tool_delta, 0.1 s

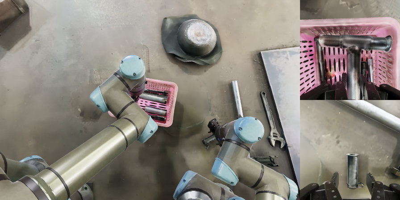R 278 901 64, 0 100 0, 49 0 -87, 54. L -51 901 249, 0 100 0, 24 0 97, 28. Camera 973, 0 97 24, 100 0 0

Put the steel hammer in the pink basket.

R500500500500500500499 L501499518500500500472
